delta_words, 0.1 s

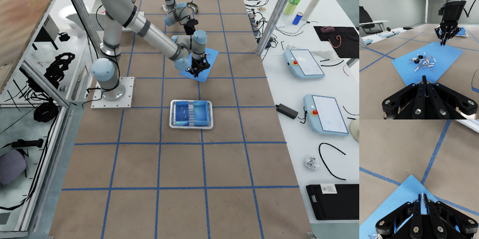R 112 975 876, 0 100 0, -92 0 -39, 13. L 126 977 1155, 36 56 -75, -90 0 -43, 0. Camera 993, 0 88 48, 100 0 0

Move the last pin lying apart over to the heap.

R left 1 down 3 tipaway 0 close 13 L right 0
